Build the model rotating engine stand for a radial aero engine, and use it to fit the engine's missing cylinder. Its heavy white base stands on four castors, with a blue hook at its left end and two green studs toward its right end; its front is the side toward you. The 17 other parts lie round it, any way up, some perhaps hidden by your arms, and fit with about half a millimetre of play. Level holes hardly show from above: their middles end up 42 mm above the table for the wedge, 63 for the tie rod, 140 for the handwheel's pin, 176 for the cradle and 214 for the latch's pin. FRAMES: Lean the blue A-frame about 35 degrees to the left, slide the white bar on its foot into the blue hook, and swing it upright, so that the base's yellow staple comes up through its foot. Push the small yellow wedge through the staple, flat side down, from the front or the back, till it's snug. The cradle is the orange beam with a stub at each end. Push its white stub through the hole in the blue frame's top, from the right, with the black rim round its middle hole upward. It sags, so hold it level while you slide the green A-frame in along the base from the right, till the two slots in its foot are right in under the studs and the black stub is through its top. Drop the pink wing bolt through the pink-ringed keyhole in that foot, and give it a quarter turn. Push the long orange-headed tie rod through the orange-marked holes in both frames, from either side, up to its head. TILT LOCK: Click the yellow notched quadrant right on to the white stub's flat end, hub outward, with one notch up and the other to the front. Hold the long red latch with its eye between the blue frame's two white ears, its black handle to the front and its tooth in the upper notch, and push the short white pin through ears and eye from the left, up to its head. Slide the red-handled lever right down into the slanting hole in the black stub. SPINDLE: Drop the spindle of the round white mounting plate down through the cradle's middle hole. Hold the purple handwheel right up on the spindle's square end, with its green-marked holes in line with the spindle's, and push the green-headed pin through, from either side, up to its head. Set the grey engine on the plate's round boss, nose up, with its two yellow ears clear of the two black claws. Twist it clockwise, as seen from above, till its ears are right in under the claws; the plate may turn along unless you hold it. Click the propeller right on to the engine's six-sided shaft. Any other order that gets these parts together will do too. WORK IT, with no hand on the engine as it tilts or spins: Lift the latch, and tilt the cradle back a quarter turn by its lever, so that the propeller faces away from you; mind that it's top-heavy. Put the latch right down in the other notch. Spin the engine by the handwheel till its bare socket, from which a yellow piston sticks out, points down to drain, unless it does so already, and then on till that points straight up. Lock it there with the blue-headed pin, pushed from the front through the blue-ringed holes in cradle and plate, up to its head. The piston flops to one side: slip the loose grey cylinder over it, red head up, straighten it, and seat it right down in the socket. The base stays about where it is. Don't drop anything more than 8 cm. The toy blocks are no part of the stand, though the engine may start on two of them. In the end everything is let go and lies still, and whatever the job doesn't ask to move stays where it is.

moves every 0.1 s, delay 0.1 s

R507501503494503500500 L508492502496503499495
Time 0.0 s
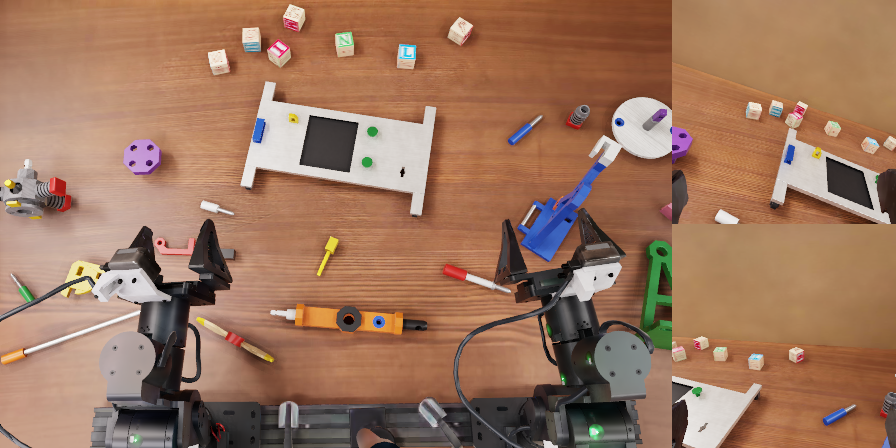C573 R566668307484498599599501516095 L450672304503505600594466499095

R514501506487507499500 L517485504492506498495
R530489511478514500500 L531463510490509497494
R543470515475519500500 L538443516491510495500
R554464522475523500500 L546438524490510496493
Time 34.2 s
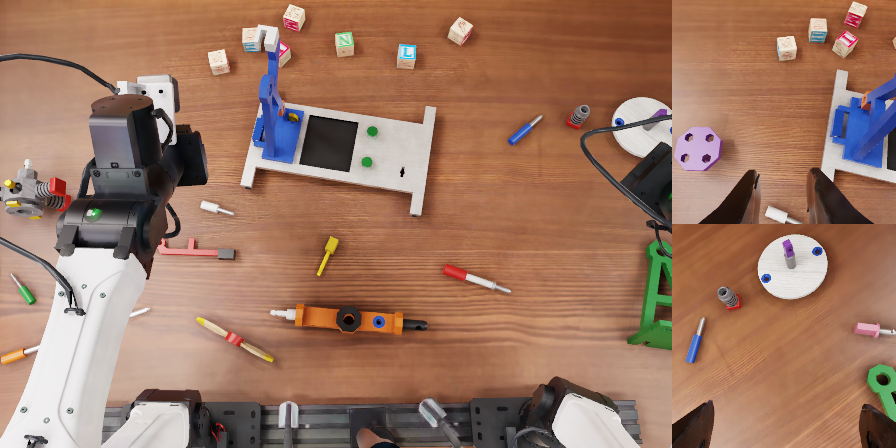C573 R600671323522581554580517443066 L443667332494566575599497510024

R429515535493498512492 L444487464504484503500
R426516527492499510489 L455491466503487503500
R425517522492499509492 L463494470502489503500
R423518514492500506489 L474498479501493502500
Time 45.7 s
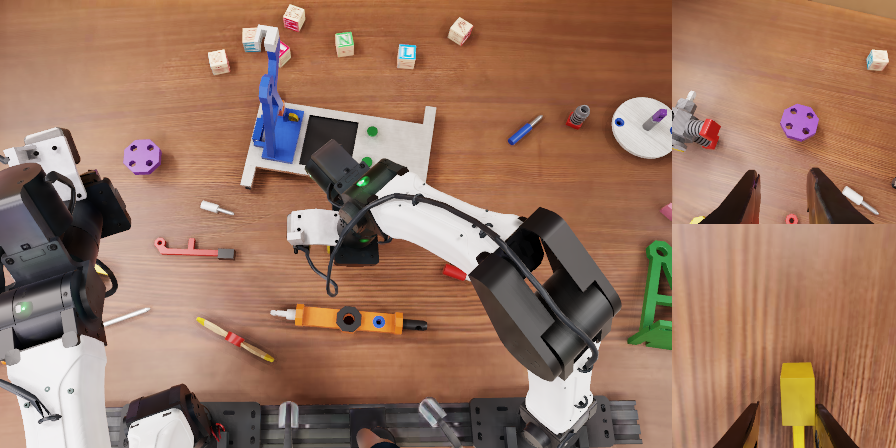C573 R503717309479598495496504600026 L423662316476561575595499531025

R494467509506500505500
R494475507505500504500
R494479507504500503500
R494480507504500503500
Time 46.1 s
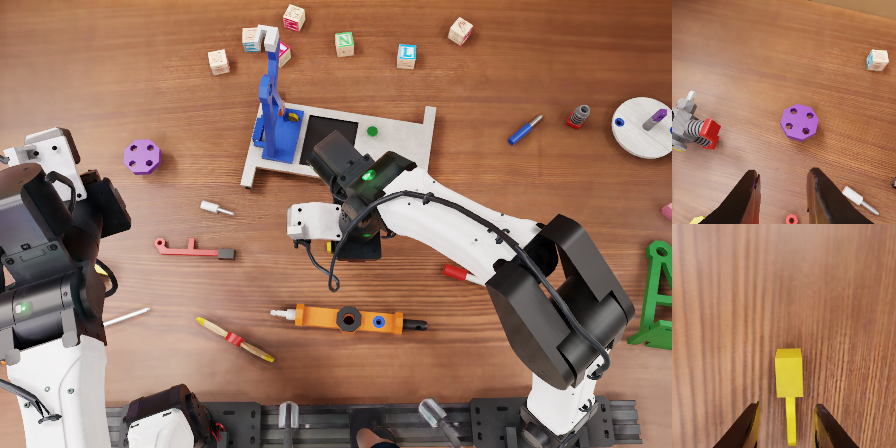C573 R503714309478597496496503600026 L423662316476561575595499531025

R494481507504500504500
R495482506504500503500
R495483505503500503500
R496487504503500502500
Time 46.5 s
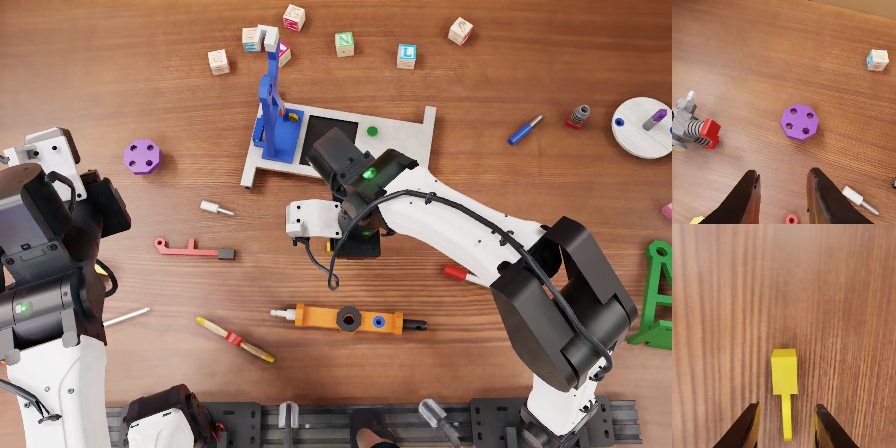C573 R502710311476597498496501600026 L423662316476561575595499531025

R498494502
hold
hold
hold
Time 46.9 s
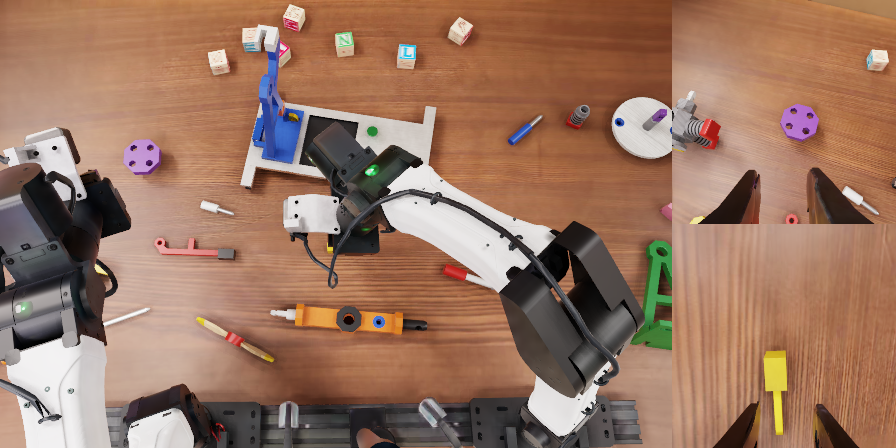C573 R501709311475597500496499600026 L423662316476561575595499531025

R508492504501503500500 L508499496498505500500
R515483509502507501500 L517497493496510501500
R530471521505516503500 L531505499493523503505
R541466530506524504500 L542511508492534504505
R553469531506532505500 L553523514490544504500
